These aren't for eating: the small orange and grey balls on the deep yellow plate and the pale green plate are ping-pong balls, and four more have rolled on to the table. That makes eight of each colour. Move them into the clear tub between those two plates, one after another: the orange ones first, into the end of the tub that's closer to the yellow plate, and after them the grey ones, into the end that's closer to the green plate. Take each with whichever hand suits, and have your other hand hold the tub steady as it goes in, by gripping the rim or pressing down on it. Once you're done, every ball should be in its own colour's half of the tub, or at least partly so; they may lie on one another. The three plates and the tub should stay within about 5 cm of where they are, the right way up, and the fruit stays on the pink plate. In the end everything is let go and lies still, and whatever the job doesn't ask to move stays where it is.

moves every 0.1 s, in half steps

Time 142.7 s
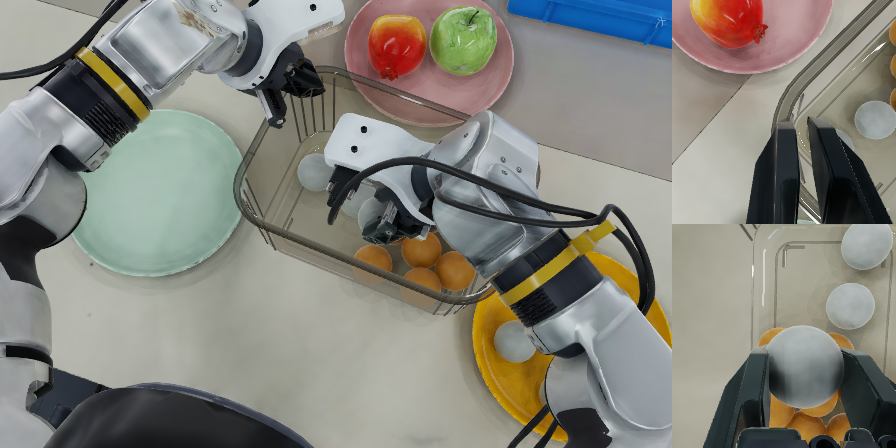C569 R508652310459591508538509592033e543611266 L497644343554581521537500407007e447605296

R466544511497494491490
R457552510497492491490
R472540509497496492490
R490538508497498492490
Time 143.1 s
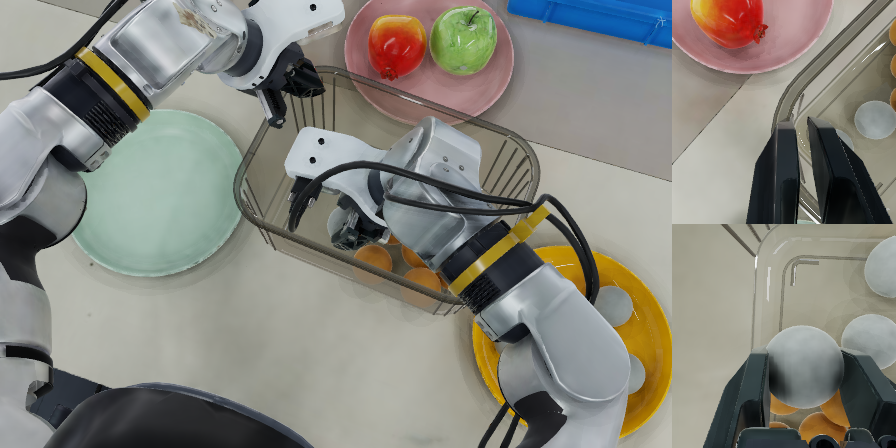C569 R501660311462593504534510593033e537615269 L497644343554581521537500407007e447605296

R503538508500500494490
R506538504
R504530505501498496490
R501522504
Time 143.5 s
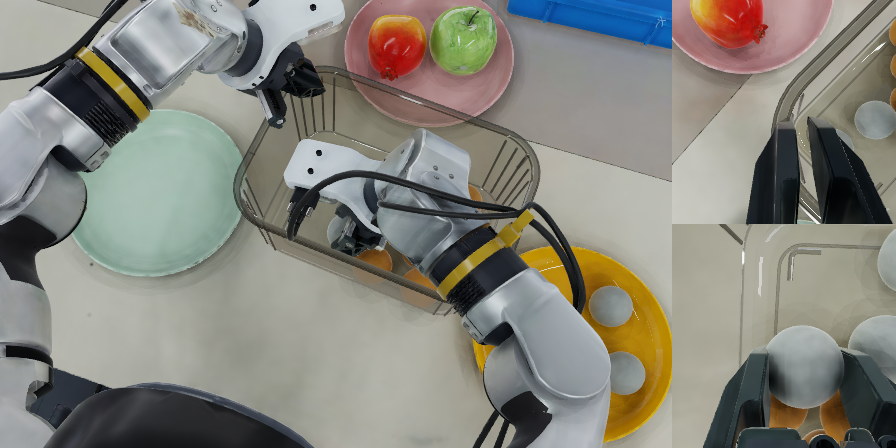C569 R501666311464593503534510593033e535617269 L497644343554581521537500407007e447605296

R502520506
R503518503
R501518504
R503516501501500496490
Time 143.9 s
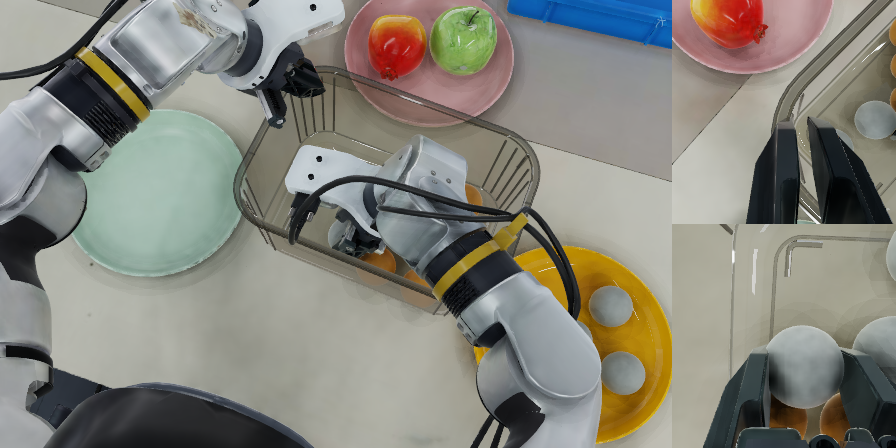C569 R502669311464593502534511593033e534619269 L497644343554581521537500407007e447605296

R501514502
R501508502
R503504503
R501502504
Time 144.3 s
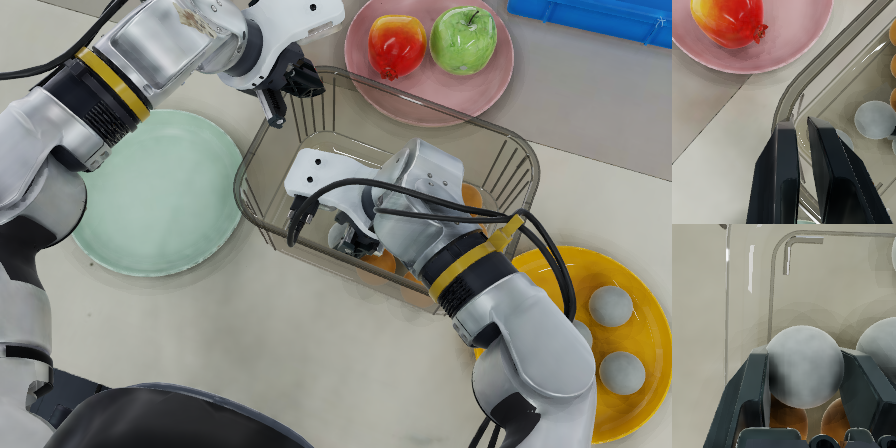C569 R502670311465594502534510593033e533619269 L497644343554581521537500407007e447605296

hold
hold
hold
hold
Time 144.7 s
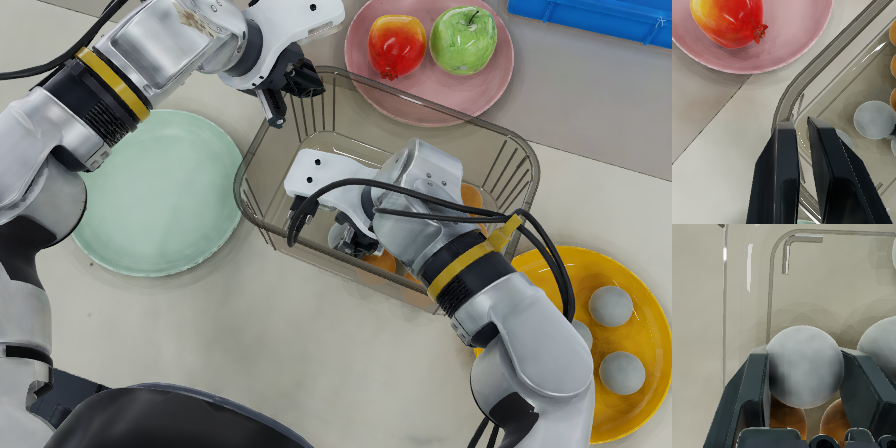C569 R502671311466594502534510593033e533619270 L497644343554581521537500407007e447605296

hold
hold
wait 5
R500500500500498500520
R500500500500498500520
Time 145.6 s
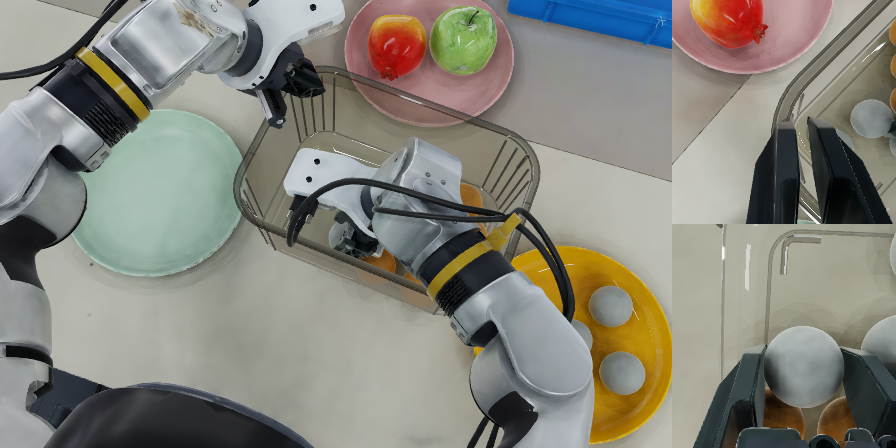C569 R502670311466594503534509594044e533619270 L497644343554581521537500407007e447605296

R500500500500500500513
hold
hold
hold
